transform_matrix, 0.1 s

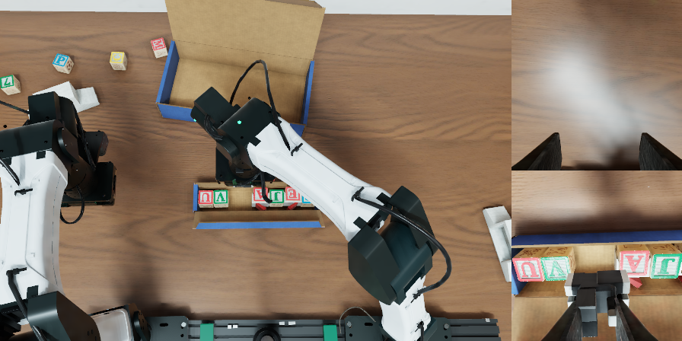R 290 45 122, 3 4 -100, 3 -100 -4, 22. L 243 308 152, 1 1 -100, 4 -100 -1, 49. Camera 40 41 903, 32 -2 -95, 0 -100 2
right matrix: 0.999 0.025 0.029 0.290 0.024 -0.999 0.036 0.045 0.030 -0.035 -0.999 0.122; gripper: 0.022
left matrix: 0.999 0.039 0.008 0.243 0.039 -0.999 0.006 0.308 0.008 -0.005 -1.000 0.152; gripper: 0.049

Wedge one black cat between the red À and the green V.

right matrix: 1.000 0.017 -0.001 0.276 0.017 -1.000 -0.003 0.053 -0.002 0.003 -1.000 0.104; gripper: 0.010
left matrix: 0.999 0.039 0.008 0.243 0.039 -0.999 0.006 0.308 0.009 -0.006 -1.000 0.152
